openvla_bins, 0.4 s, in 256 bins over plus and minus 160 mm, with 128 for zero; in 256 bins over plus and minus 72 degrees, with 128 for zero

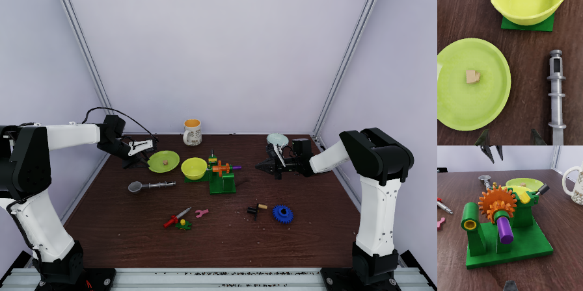R 163 88 790, -97 8 22, 12 -62 77, 0. L -298 70 786, 49 45 75, 25 75 -61, 33. Camera 665, 1 -77 -63

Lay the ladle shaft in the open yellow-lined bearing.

129 126 127 128 128 128 0 107 131 125 124 125 131 88
